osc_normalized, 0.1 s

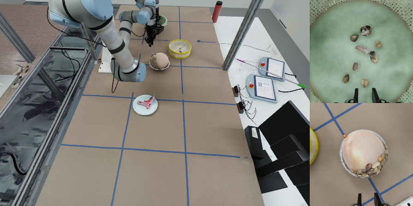R 322 8 211, 0 0 -100, -51 -86 0, 27. L 319 666 46, 0 0 -100, -96 27 0, 28. Camera 422 -1139 995, -3 58 -82, 100 6 0

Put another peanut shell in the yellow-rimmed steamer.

[0.000, 0.000, 0.000, 0.000, 0.000, 0.000, 0.37, -0.003, -0.008, -0.012, 0.000, 0.000, 0.000, 0.36]
